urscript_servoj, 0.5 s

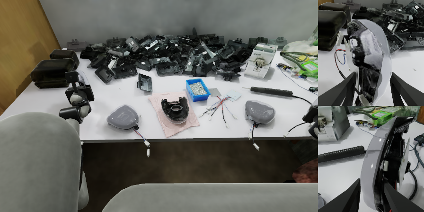R joints 11 43 25 -88 48 7 4, 520 -610 120, 84 -47 -25, -50 -87 -4, 28. L joints -1 19 16 -92 21 16 -3, 652 411 131, 95 19 -24, 20 -98 4, 46. Torso joints 645. Base. Camera 63 59 603, 70 0 -71, 0 -100 0
servoj([0.1992, 0.7580, 0.4330, -1.5366, 0.8315, 0.1268, 0.0672]) # right
rq_move(177) # right
servoj([-0.0110, 0.3364, 0.2736, -1.6092, 0.3645, 0.2827, -0.0586]) # left
rq_move(125) # left
set_torso([0.645])
set_base([0.000, 0.000, 0.0000])

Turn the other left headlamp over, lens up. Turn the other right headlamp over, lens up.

servoj([0.1149, 0.4723, 0.6010, -1.4855, 1.1223, 0.1239, 0.0191]) # right
rq_move(255) # right
servoj([0.0141, 0.1275, 0.4473, -1.6208, 0.7231, 0.3336, -0.1205]) # left
rq_move(250) # left
set_base([0.000, 0.000, -0.0001])
